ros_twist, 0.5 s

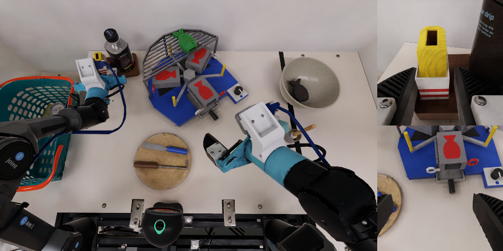R 268 -120 173, 60 37 -71, 53 -85 0, 92. L 534 286 41, 91 19 -37, 19 -98 -2, 39. Camera 145 -25 588, 30 0 -95, 1 -100 0

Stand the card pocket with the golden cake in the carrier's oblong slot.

right_twist: {linear: {x: 0.000, y: 0.000, z: 0.000}, angular: {x: 0.00, y: 0.00, z: 0.00}}
right_gripper: {position: 0.093}
left_twist: {linear: {x: -0.107, y: -0.021, z: 0.062}, angular: {x: 0.00, y: 0.01, z: 0.00}}
left_gripper: {position: 0.038}
